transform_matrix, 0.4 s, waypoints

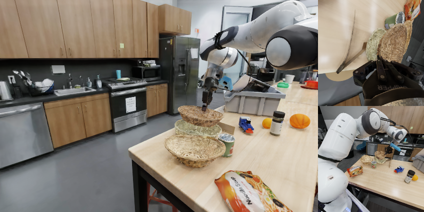R 648 -76 130, -21 43 -88, -43 77 48, 6. Camera 71 502 400, 84 -44 -31, -47 -88 0
matrix: -0.878 -0.430 -0.211 0.648 -0.479 0.765 0.431 -0.076 -0.024 0.479 -0.877 0.130; gripper: 0.006

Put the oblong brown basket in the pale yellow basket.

matrix: -0.839 -0.477 -0.261 0.662 -0.544 0.741 0.393 -0.065 0.006 0.472 -0.882 0.091; gripper: 0.000
